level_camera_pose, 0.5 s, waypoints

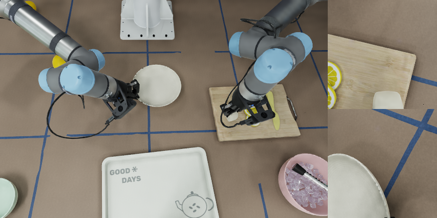R -75 736 385, 44 85 29, -72 52 -46, 5. L 286 711 311, 0 100 1, -95 0 -32, 28. Camera 801, 4 91 41, 100 -5 0
R481684346544585529428552454005 L571678328500600501405500468028

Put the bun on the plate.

R484692347544585529428553454000 L571678328500600501405500468000
